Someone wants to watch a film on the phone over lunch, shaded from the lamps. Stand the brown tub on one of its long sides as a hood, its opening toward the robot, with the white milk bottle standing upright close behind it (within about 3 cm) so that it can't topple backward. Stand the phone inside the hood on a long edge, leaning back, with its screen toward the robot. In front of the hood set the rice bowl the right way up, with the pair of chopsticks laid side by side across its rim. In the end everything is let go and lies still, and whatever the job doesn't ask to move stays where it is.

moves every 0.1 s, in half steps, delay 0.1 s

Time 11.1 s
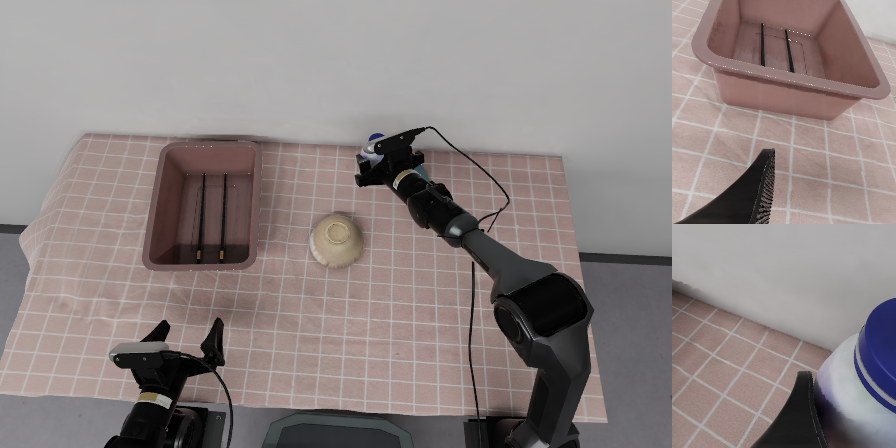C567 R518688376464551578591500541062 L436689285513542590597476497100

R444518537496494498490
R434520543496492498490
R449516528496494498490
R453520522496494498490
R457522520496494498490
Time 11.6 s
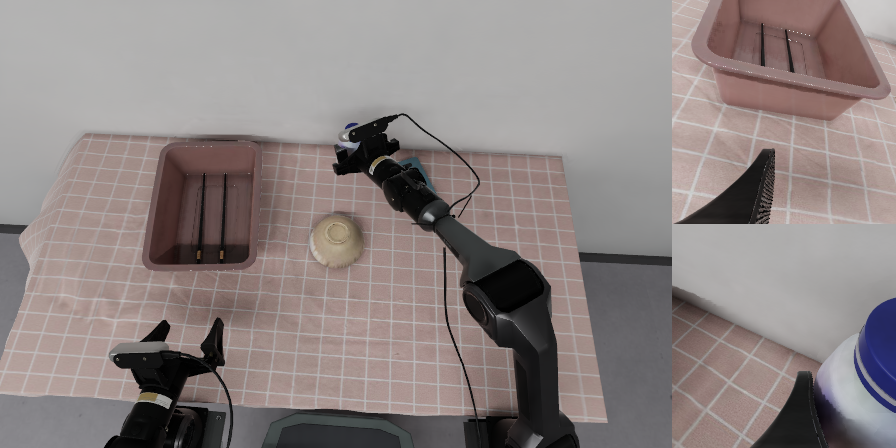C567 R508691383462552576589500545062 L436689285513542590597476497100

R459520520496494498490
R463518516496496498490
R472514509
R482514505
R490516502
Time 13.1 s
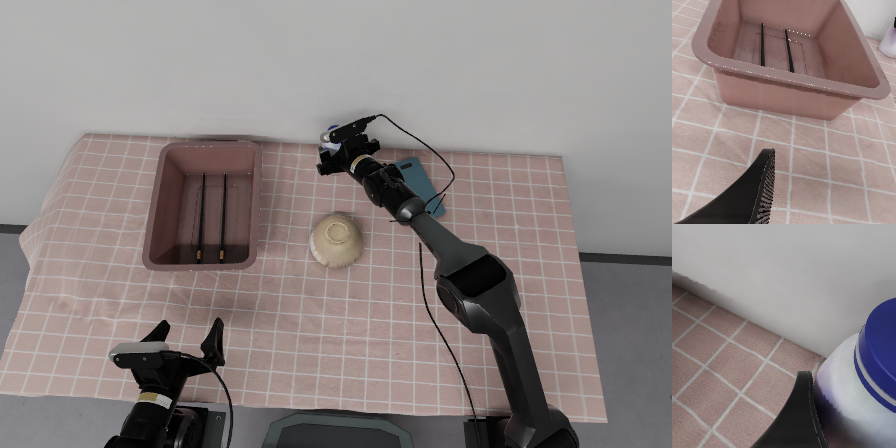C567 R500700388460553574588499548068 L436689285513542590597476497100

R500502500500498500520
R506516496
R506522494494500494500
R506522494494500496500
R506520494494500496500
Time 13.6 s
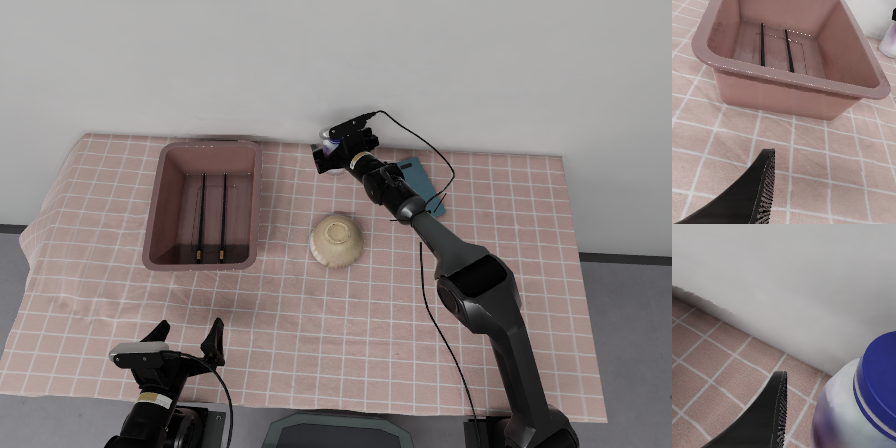C567 R499697389458550576588500548087 L436689285513542590597476497100

R506520496494500496500
R502516496
R500510496
R500508498
R500506500
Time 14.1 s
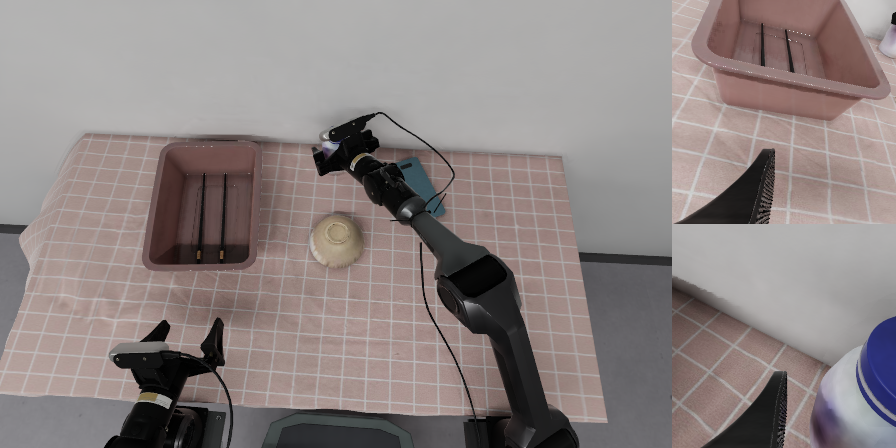C567 R499699388459553574587500548087 L436689285513542590597476497100

R500504500
R500504500
R502504500
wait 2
R507494488
R515486473
R524466455
R527438447506500506500
R526426449508502508500
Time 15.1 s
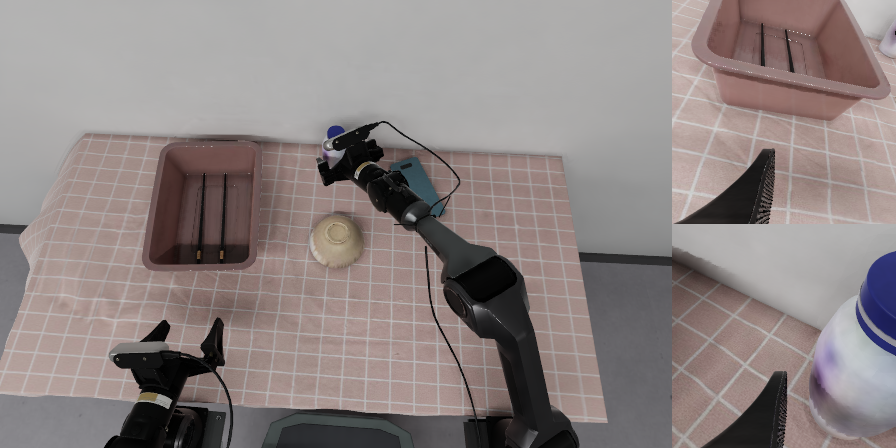C567 R503701382460557572587500549087 L436689285513542590597476497100

R519430447503506514500
R513438443495508518500
R501452446485514527495
R492462450480518533495
R488472453476522535494
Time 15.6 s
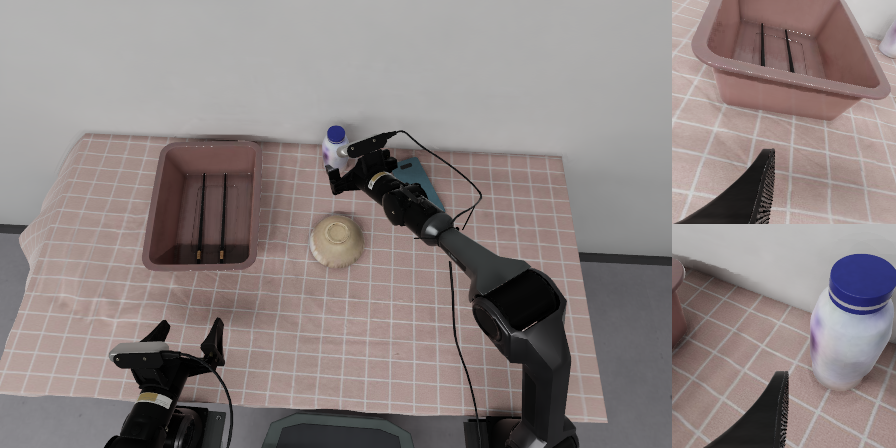C567 R507691370459557571590512542083 L436689285513542590597476497100

R490482450472524533500
R492488448469524531495
R494490448469524529500
R496492448469524527495
R496494448469524527500
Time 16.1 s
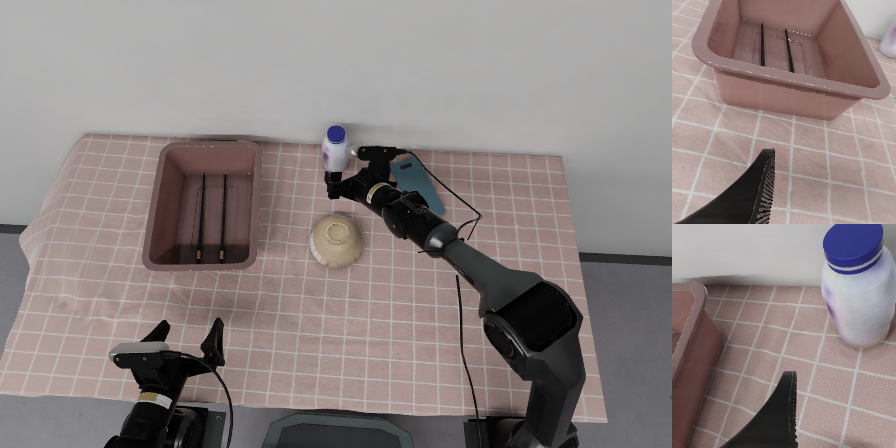C567 R506690361459563566590537522077 L436689285513542590597476497100

R495498446469524527495
R497500446469526526500
R499502446467528526495
R501502446467530526500
R501506446469528522500
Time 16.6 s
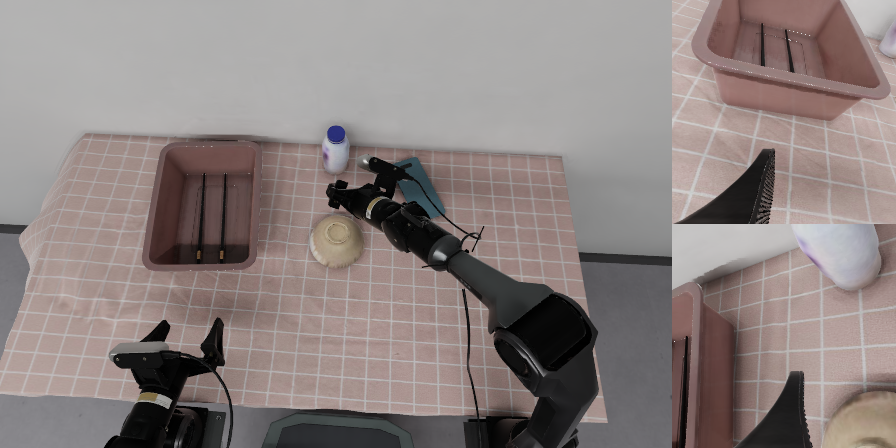C567 R506692350460570559584554494069 L436689285513542590597476497100

R503508444469528522500
R503510444469530520494
R505512444469530518494
R507512446469532518494
R508512448471530515500
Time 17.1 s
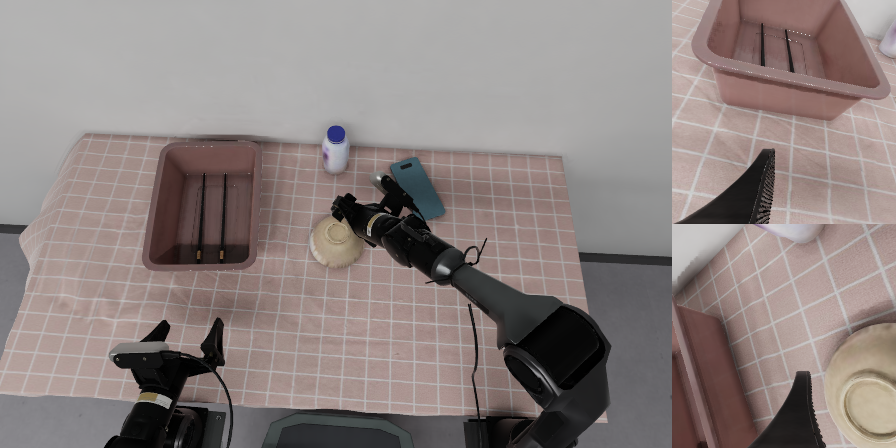C567 R507695340462577552571560463062 L436689285513542590597476497100

R506508462479522511500
R504506466482518509500
R505504472486516507500
R505502472486514507500
R503502474488512505500
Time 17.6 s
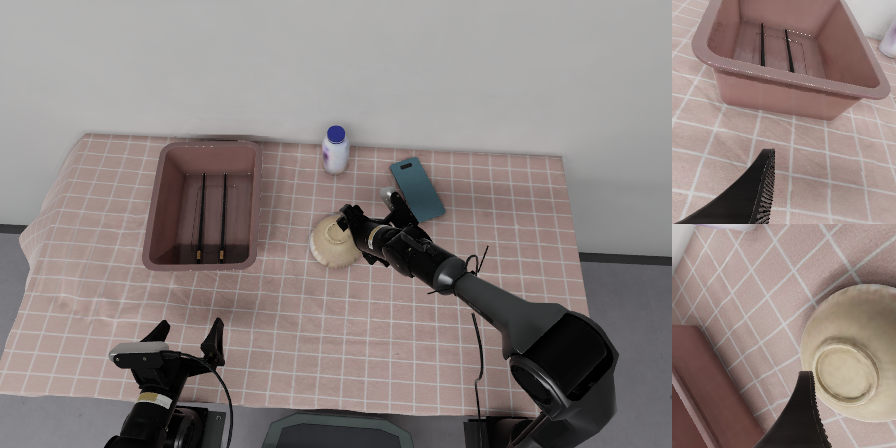C567 R509698332465582546559557443060 L436689285513542590597476497100

R503500478490510504500
R501500478490510504500
R503500480492510504500
R503502480490510504500
R501500484494506502500
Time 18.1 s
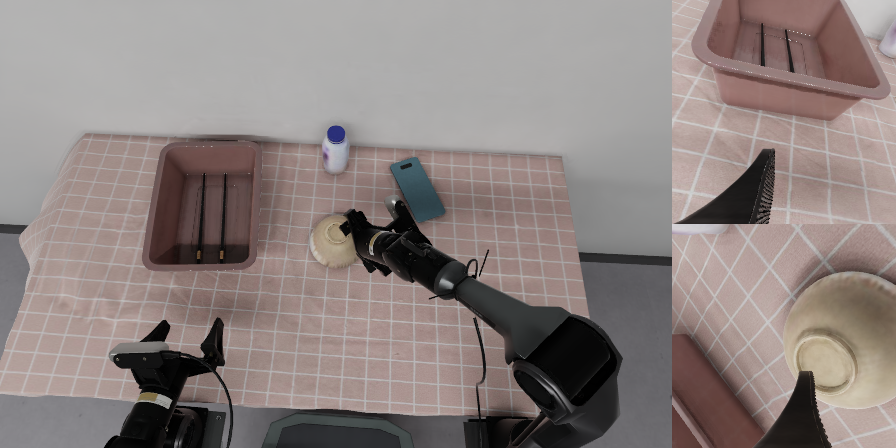C567 R510700329467584543553554435060 L436689285513542590597476497100

R500496490
R498494492
R498492494
R500492494
R500492494
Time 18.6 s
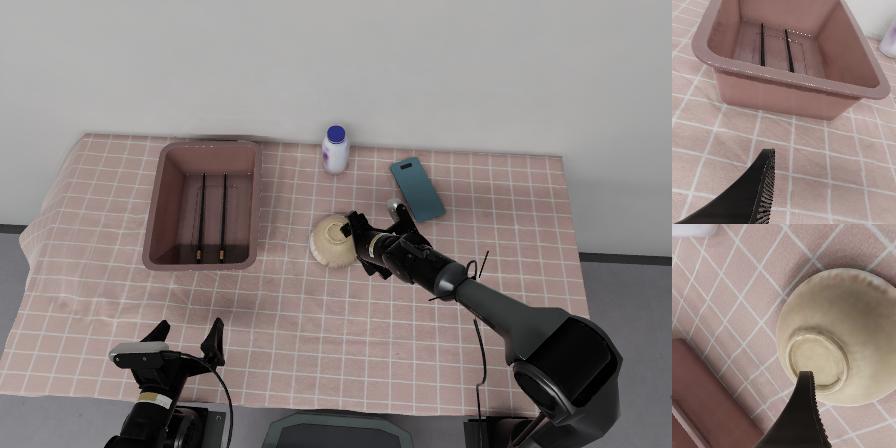C567 R510700328467584542551554433060 L436689285513542590597476497100

R500494496
R500498496
R500500498
hold
hold
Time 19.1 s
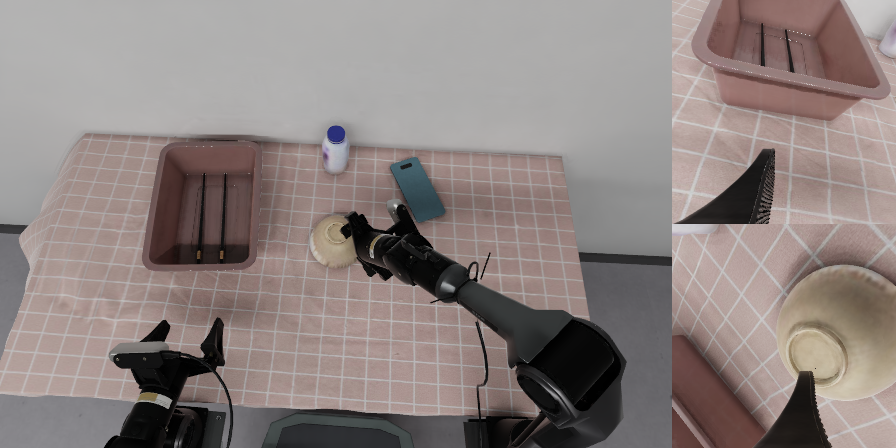C567 R510699327467584542552554433060 L436689285513542590597476497100

hold
R496514502500498500495
R492530504500498500495
R490544504
R488556507
R490550506
R492540506
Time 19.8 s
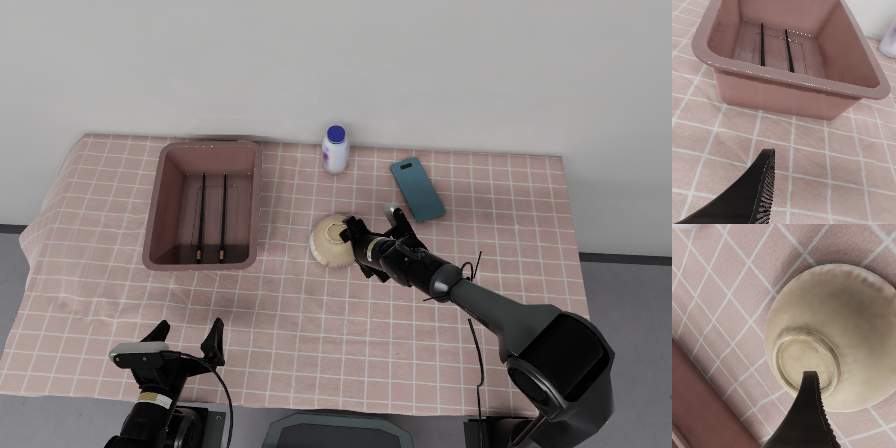C567 R509705327467585541553553434056 L436689285513542590597476497100

R494528504500500502495
R494524504500500502495
R494518504500500502495
R498518502500500502495
R498516500500500500495
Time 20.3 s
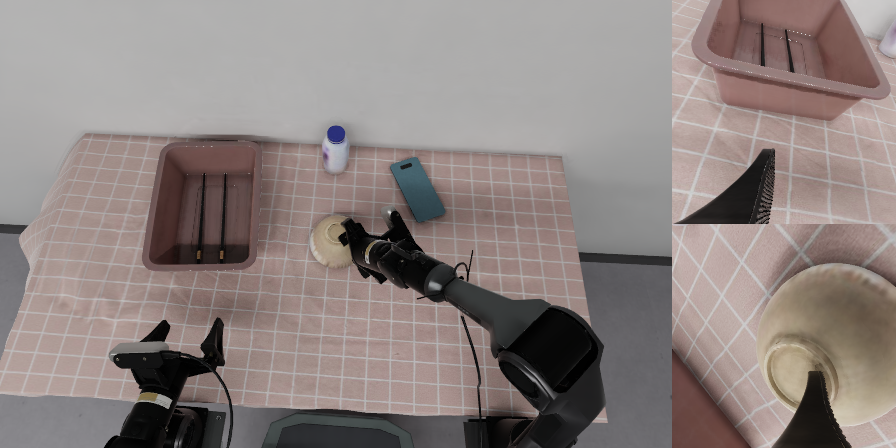C567 R508708328466584542553554435048 L436689285513542590597476497100

R500516500498500500495
R500516500498502500495
R502518500498502500495
R502516500498502500495
R502516498496502500495
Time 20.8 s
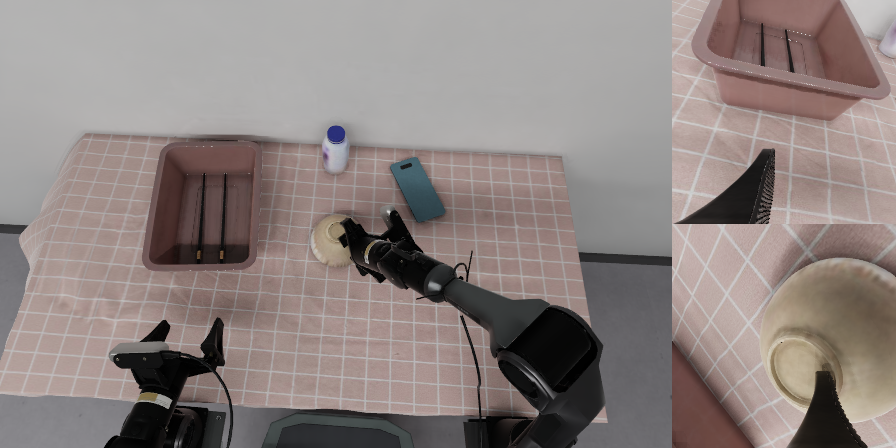C567 R507708329465583543553556436041 L436689285513542590597476497100

R504516496496502498495
R504514496496502498495
R504514496496500498495
R508516494502500504508
R510518492510500510500
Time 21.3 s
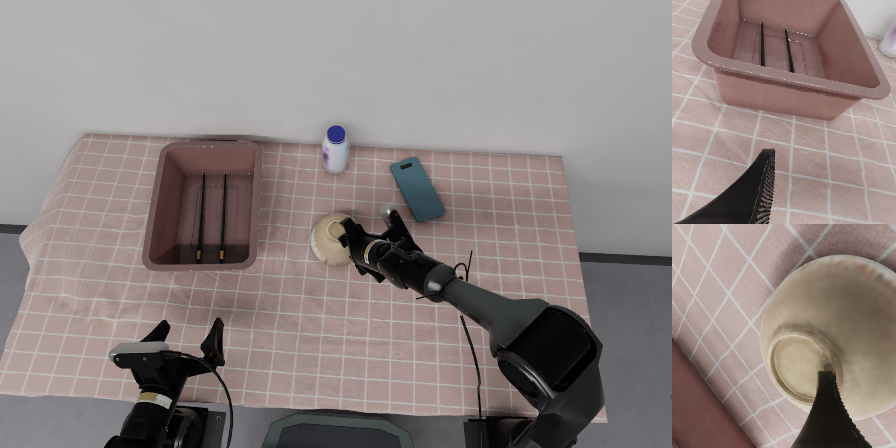C567 R507708329464583544552556436040 L436689285513542590597476497100

R511520485519500517500
R515522481525502521500
R517522477527502523500
R523524477529504521500
R523526473527502519500
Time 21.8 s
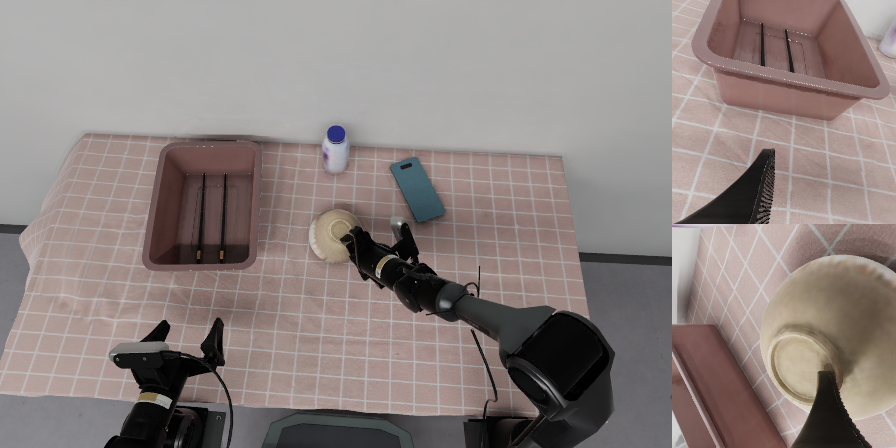C567 R508706328452566558540575448040 L436689285513542590597476497100

R523528471527500519500
R525526469521498513500
R527524469512500507500
R528518463494498494514
R532514458479498483500
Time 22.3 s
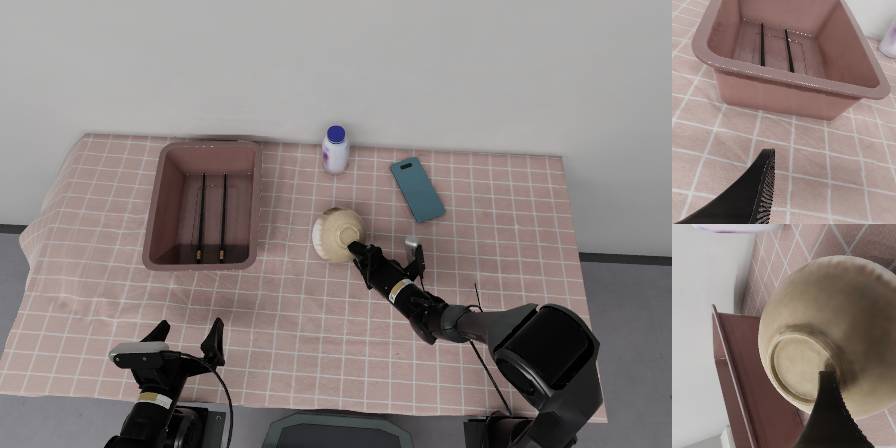C567 R511706324445545570528589465042 L436689285513542590597476497100

R534512456471500475495
R532506458469500475495
R530508463471500477495
R528510465473500479500
R525508469477498481500
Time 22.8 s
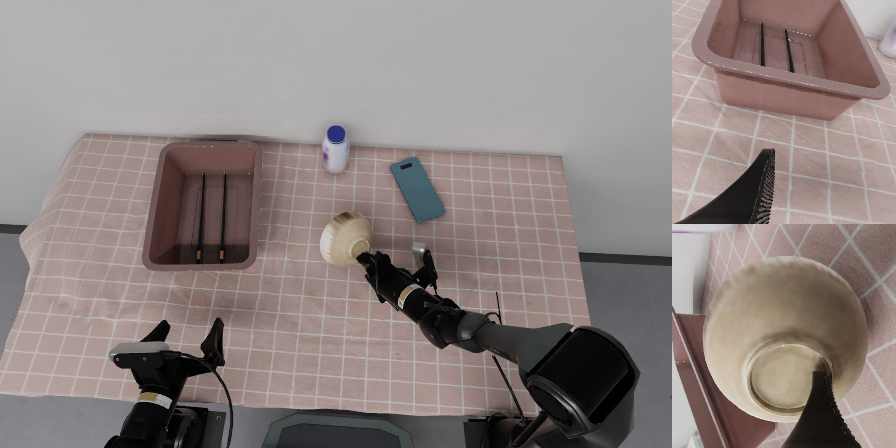C567 R517707316451563561539578450044 L436689285513542590597476497100

R523506471479498483500
R523502473481498483500
R517490479485498487500
R515476481483498487500
R515470481481498487500
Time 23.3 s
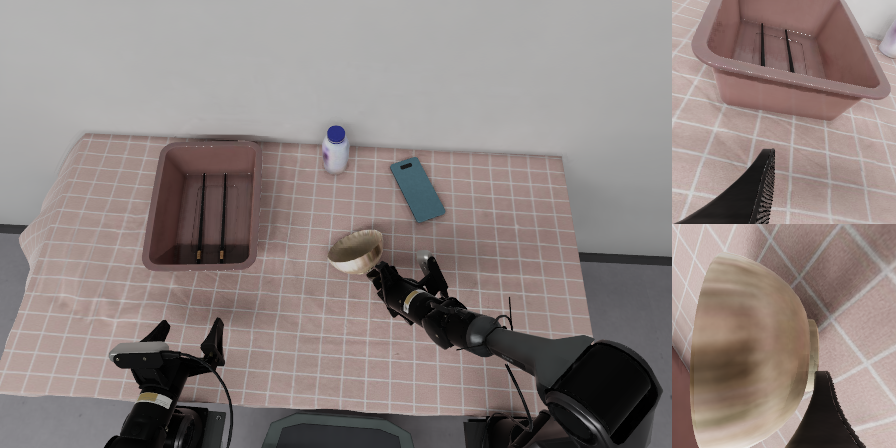C567 R522711309460578549548563439043 L436689285513542590597476497100

R513462483483494483500
R513460487485492479500
R510444498493484472500
R504430506501472470500
R500418506505464470500
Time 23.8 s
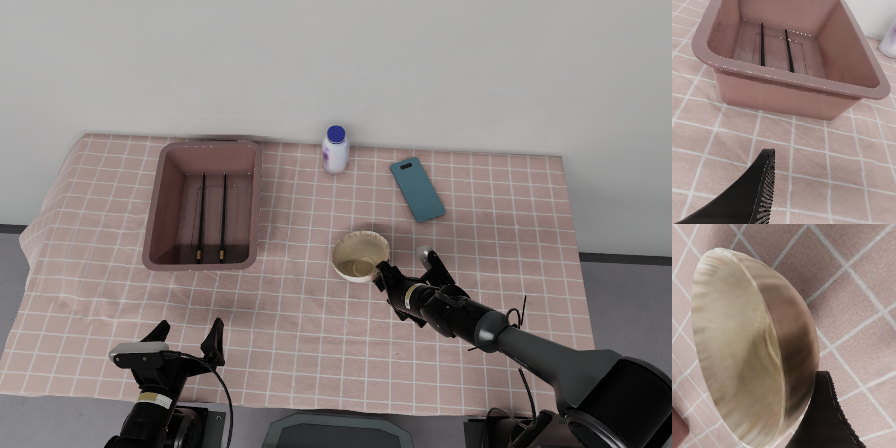C567 R526707305471589535560546435043 L436689285513542590597476497100

R498412504505458472500
R498420508505456472500
R499428512503456472500
R497444524503456472500
R496458532503456470500
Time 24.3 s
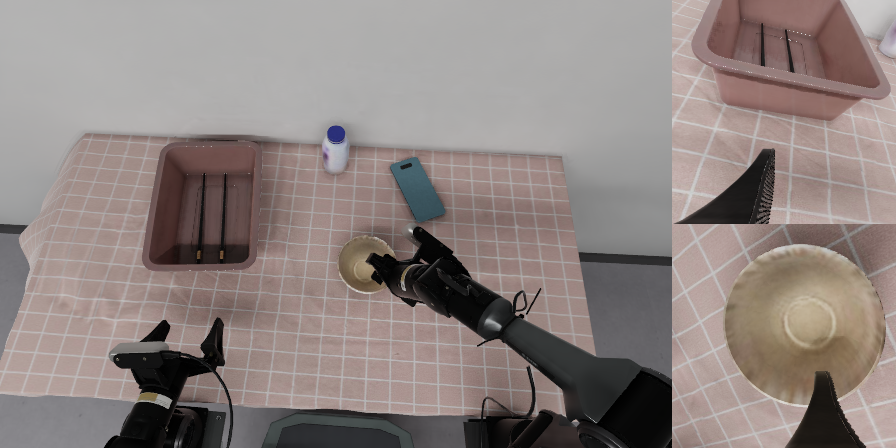C567 R525693308481594528585530457043 L436689285513542590597476497100

R498472540502458468500
R502474542502458468500
R504478544502458468500
R504482544503458470500
R504484532503470478500
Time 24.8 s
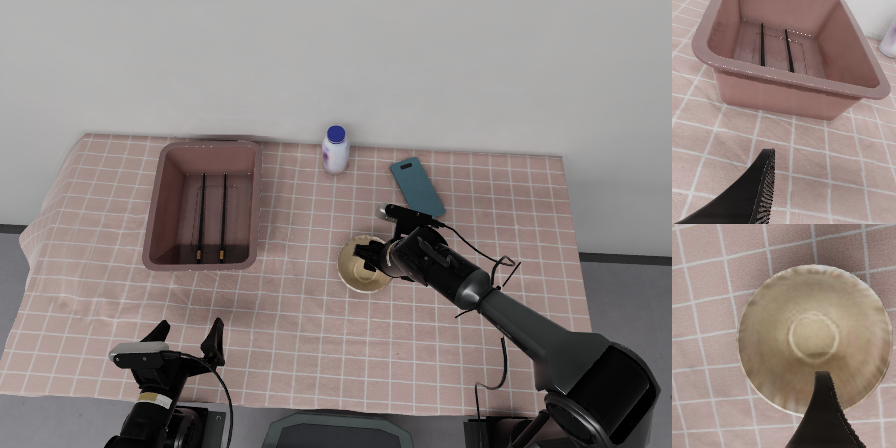C567 R524692315494597523598510484043 L436689285513542590597476497100

R503488530503476482506
R503488528503478484506
R503490528503478484500
R503490526503480486500
R503486520504488490500
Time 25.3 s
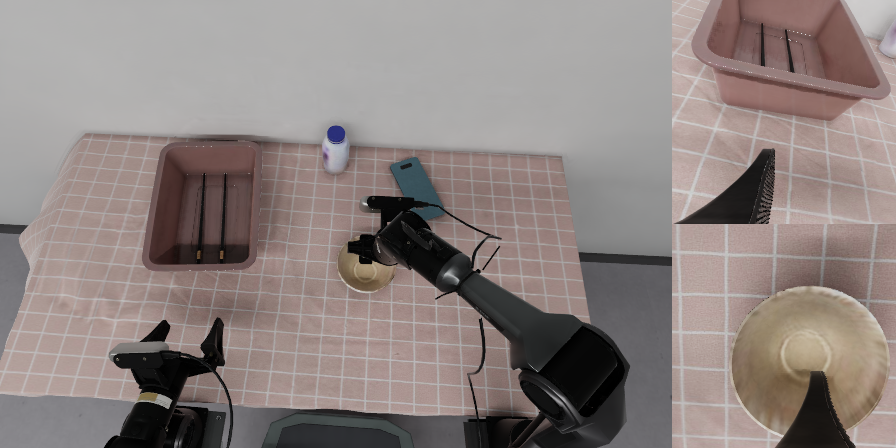C567 R524693319501598522600499500048 L436689285513542590597476497100

R503486520504488492500
R503486520504488490500
R501488522503484488500
R503486520504488492500
R503484514504492496500
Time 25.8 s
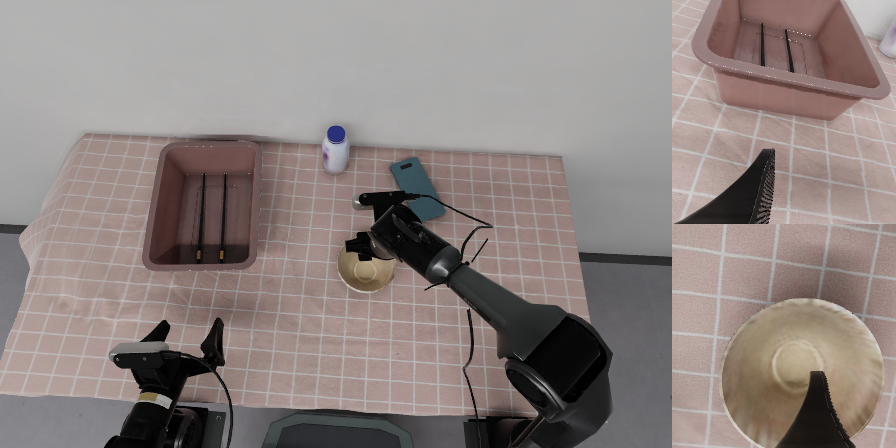C567 R524694322505598521599493508048 L436689285513542590597476497100

R502482510
R500482508
R500482508
R502480508
R502484508
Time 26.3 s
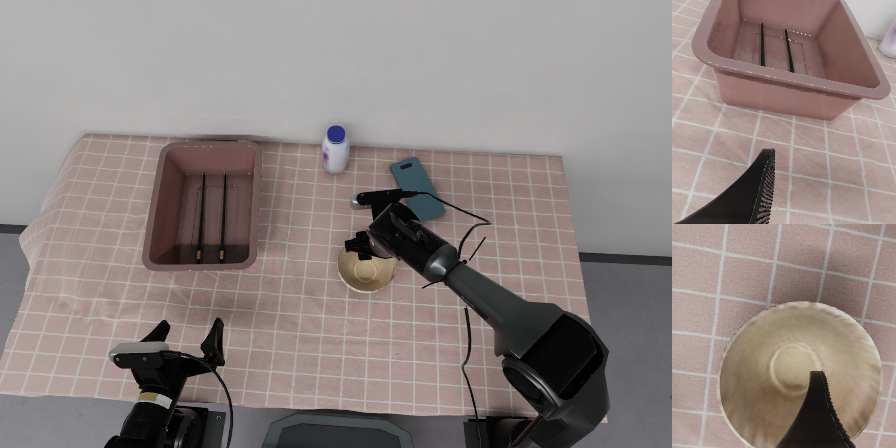C567 R524694323506597522599492510048 L436689285513542590597476497100

R502488504
R502490502
R500492502
R500494502
R500496502
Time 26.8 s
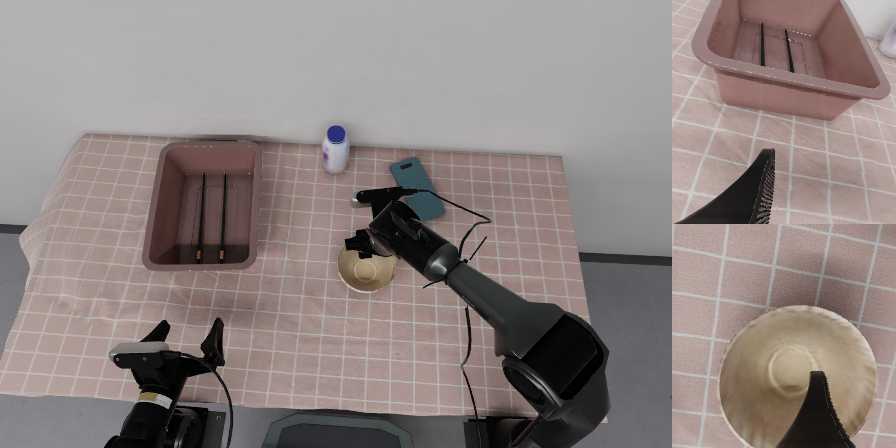C567 R524693323506597523599492510048 L436689285513542590597476497100

hold
hold
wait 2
R510508494492498506500
R519516489486496511500
R531526482479494523500
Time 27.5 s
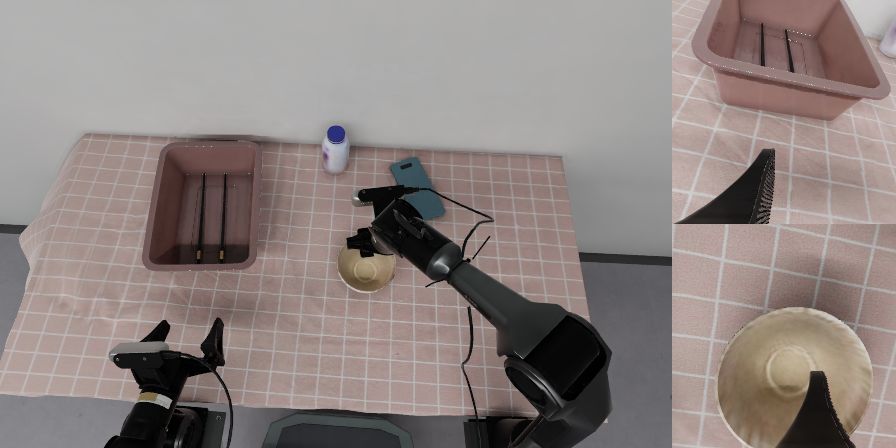C567 R526693323504598521599493511048 L436689285513542590597476497100

R535534476473492531500
R531532480478492541500
R527526485484494545500
R510534494492498538500
R492546498497500530500
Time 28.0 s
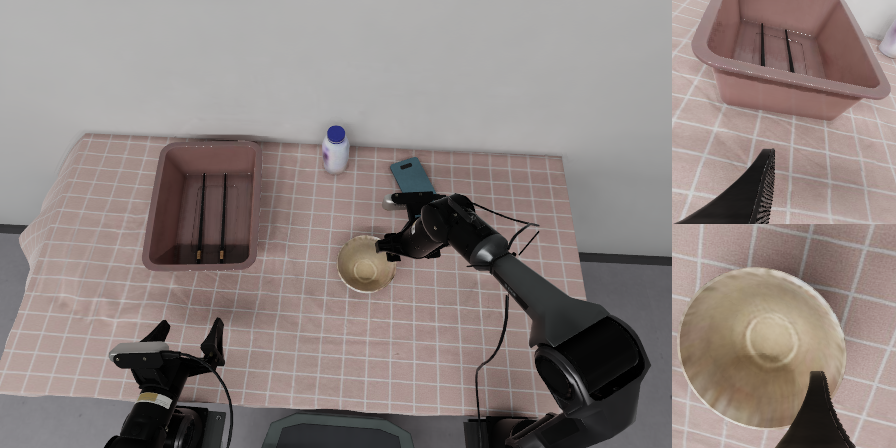C567 R535698319481598505597518514048 L436689285513542590597476497100

R478558503499502518492
R474564503500502510492
R480552503498502504495
R484546501498502502494
R482542499498500502495
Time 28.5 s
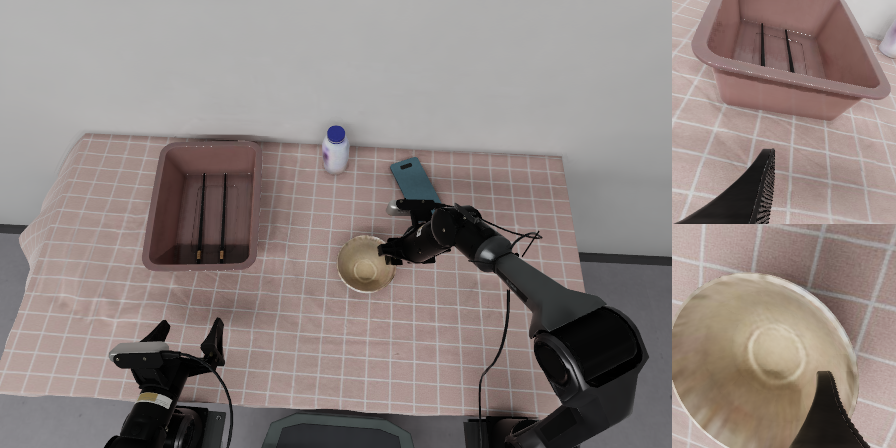C567 R533706320474596506596525514038 L436689285513542590597476497100

R484536497
R488530495
R490520494498502502463
R492516494498502502463
R492516494498502500478
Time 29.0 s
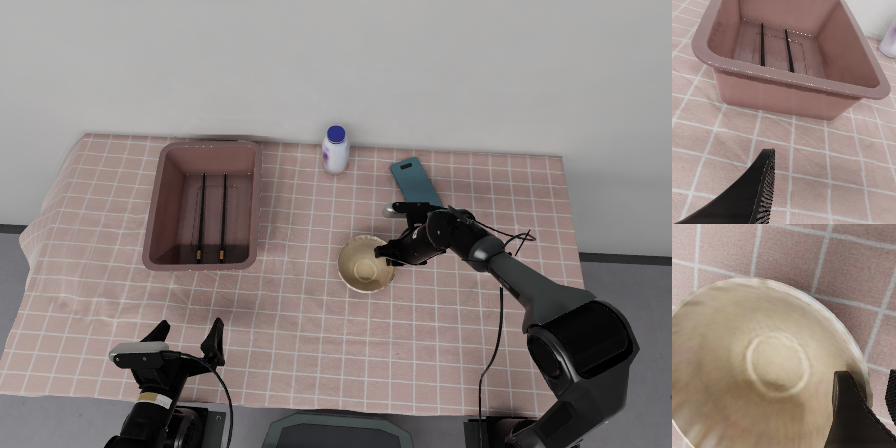C567 R532709321474596506596525514015 L436689285513542590597476497100

R494516494498502500493
R496516494498502500494
R498516494496502500494
R500502494
R500488492
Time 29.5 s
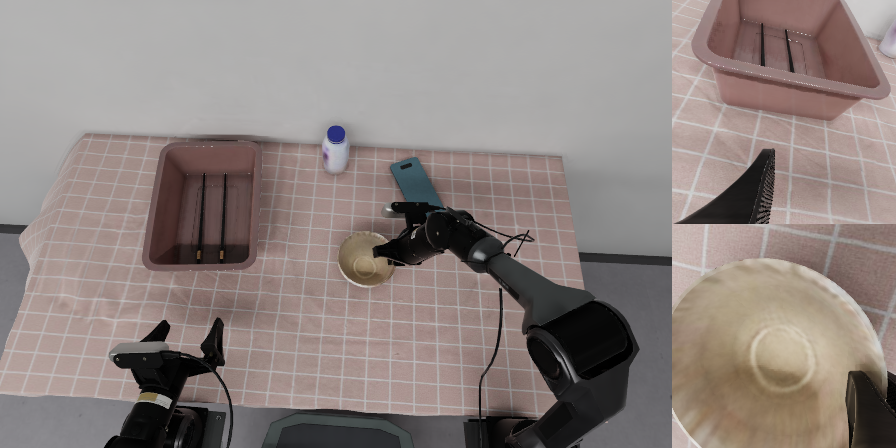C567 R531709321472596508595526514007 L436689285513542590597476497100

R500476492
R500466494
R500466496
R500470502
R500472506
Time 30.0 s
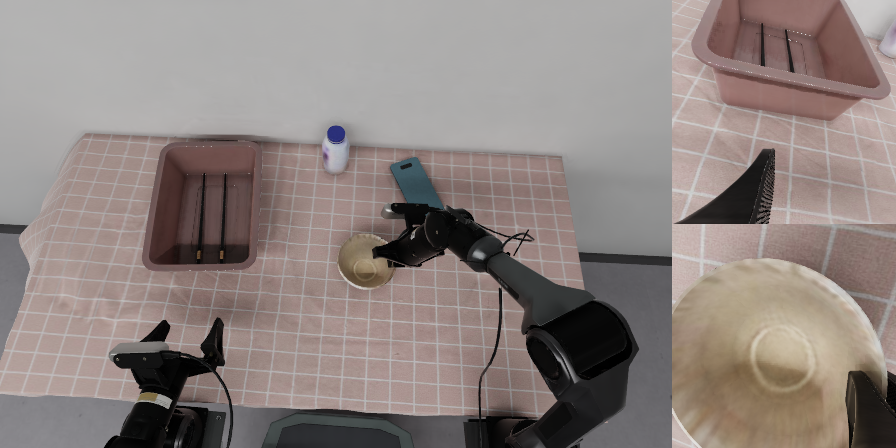C567 R531709319473596504596526512007 L436689285513542590597476497100

R498472506
R498472508
R498472508
R498476506
R500486504
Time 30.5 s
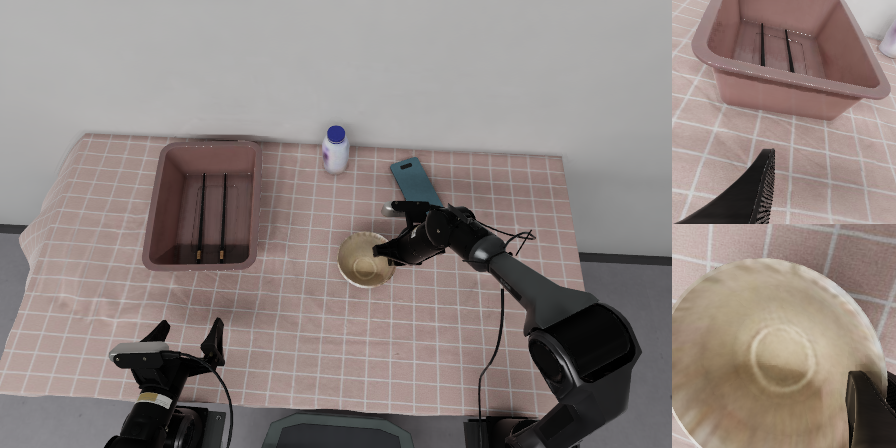C567 R531706320473596506596526513007 L436689285513542590597476497100

R500494502
hold
hold
hold
R482492501502500500494 L498486506494500502500
R464482502504502502494 L498472510488500505500
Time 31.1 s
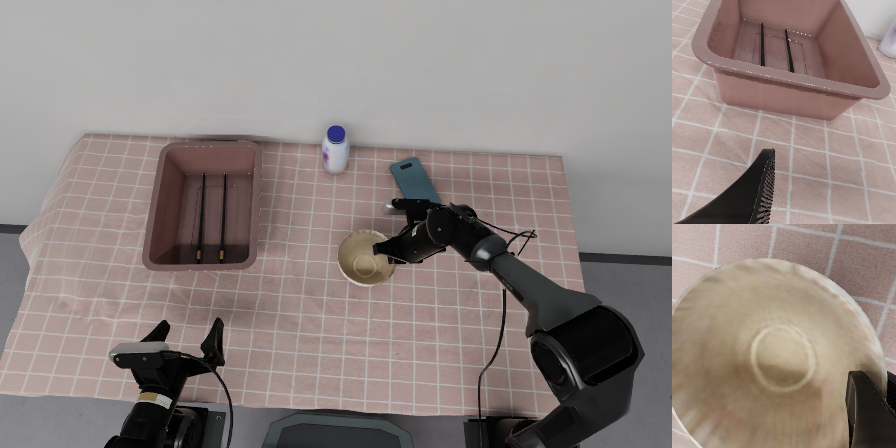C567 R530705320473596506596526513007 L436689285513543589597476498100

R438480501 L497452526482500509494
R422484498502504504494 L498438540479500511494
R422490496 L500442542477502511500
R429512489 L499448554475502511494
R437528485494504496494 L497458564473502511495
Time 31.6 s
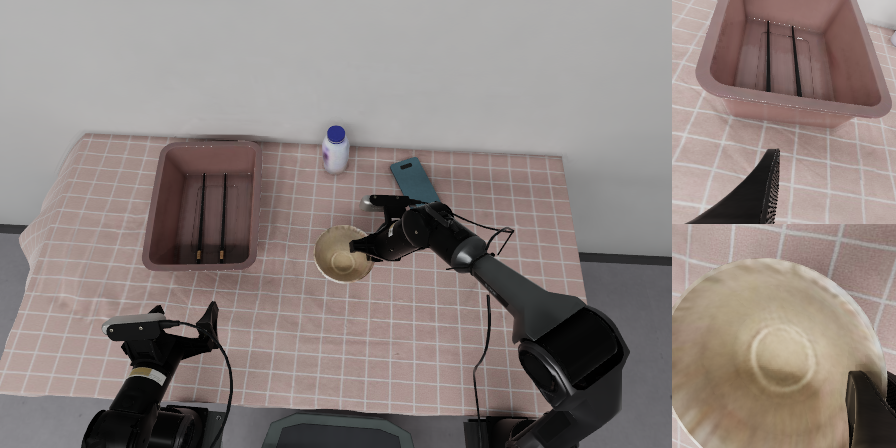C567 R517700320471595509595528512007 L436679291510555583598482501093

R445534485494504496494 L497464568475502511500
R464536492496502496494 L500476574474502509495
R480534497 L498488580474502507495
R490534502 L496494586472502509500
R492526504 L497496560482502507500
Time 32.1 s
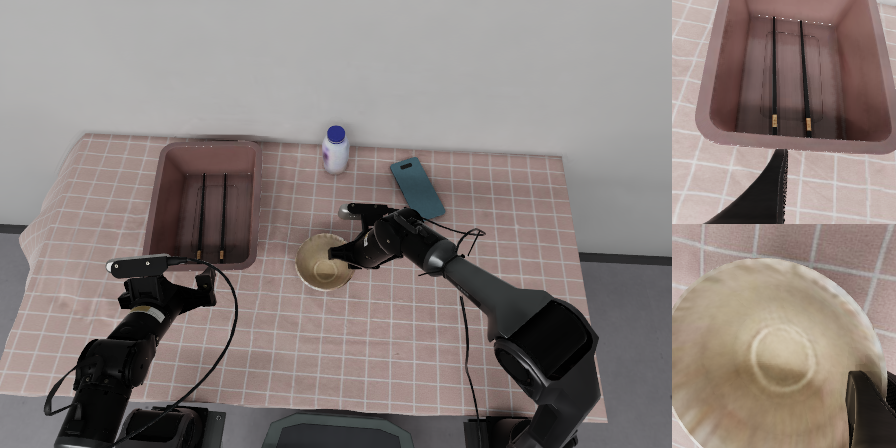C567 R510705317473596506596526510007 L435674305506570571599489502086

R494522504 L497504558482502505495
R496522502 L495516564480502507500
R496526502 L494518580478502507500
R498524500 L495516560484502507500
R498522498498500500530 L493522558484502507500
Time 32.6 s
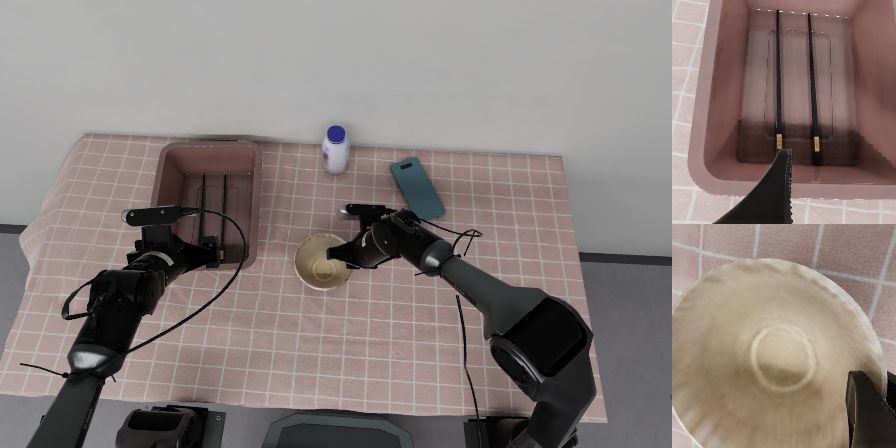C567 R509707318473596507596526510007 L435677321504581559600493503082

R498518498498500500530 L491530563482502507500
R498516498498500500522 L491540572480502507500
R500516500 L492530552486502505500
R500516500 L492532546486502505493
R500514500 L492534544486502505493
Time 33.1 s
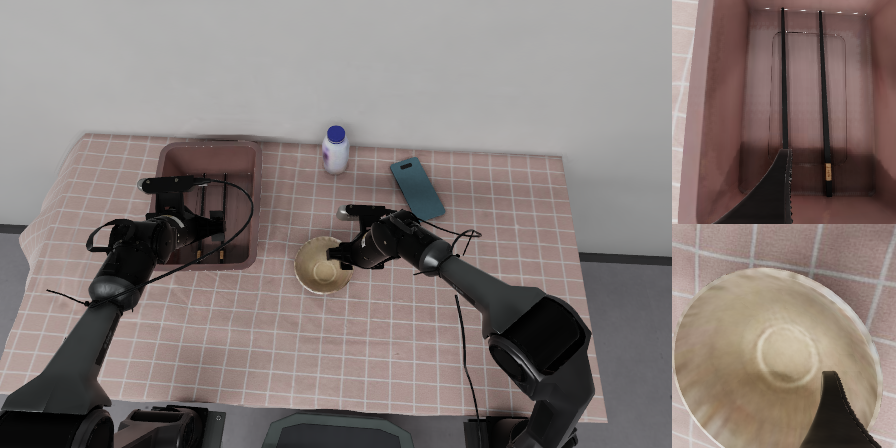C567 R509708318473596507596526510035 L434683331502586550600496502080

R500510498 L492536544486502505500
R500506498 L492532538488502503500
L491526530490502502500
L493516520494502502500
L495514516494502502500
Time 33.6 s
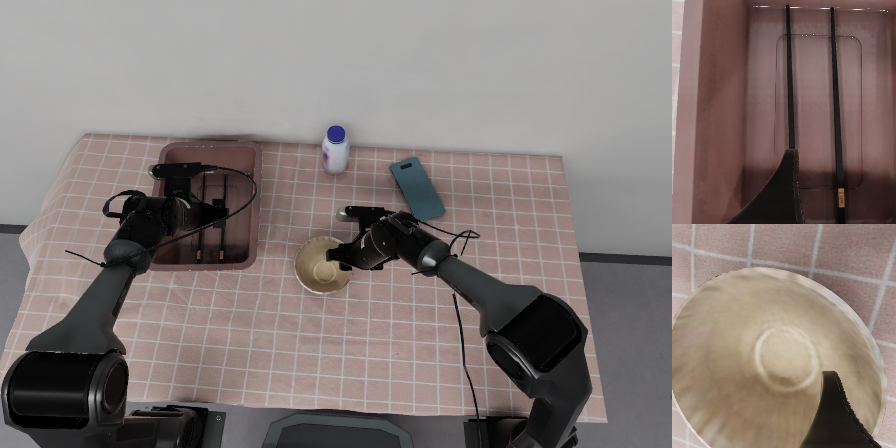C567 R509709318473596506596526510035 L433691339501590543600499501075

L497512514
L497512516494502502500
L497512514
L495512514
L495512512496500500500
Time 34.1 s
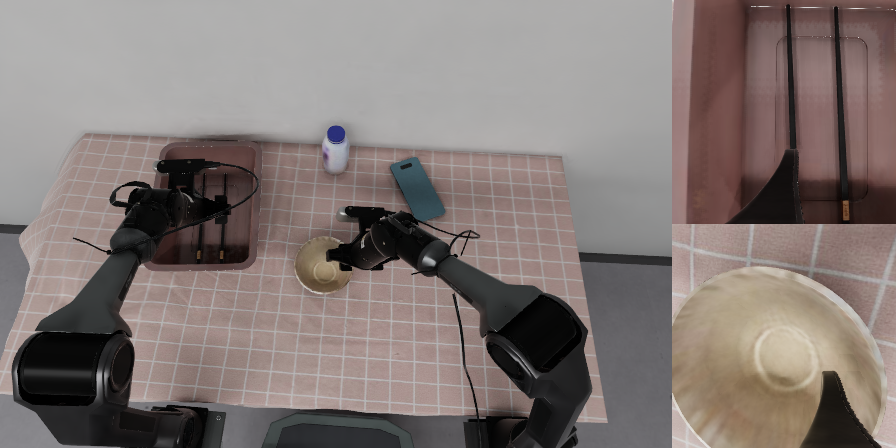C567 R509709318473596506596526510035 L433694342501591541600499501075

L495508512
L496502508
L498500504
hold
hold
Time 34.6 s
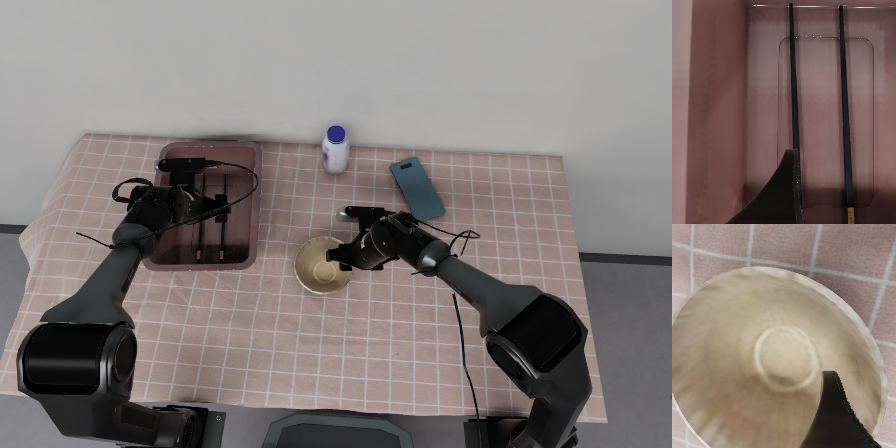C567 R509709318473596506596526510035 L432695343500592540600499501075

hold
hold
hold
hold
hold
R504480500 L498520504496498500500
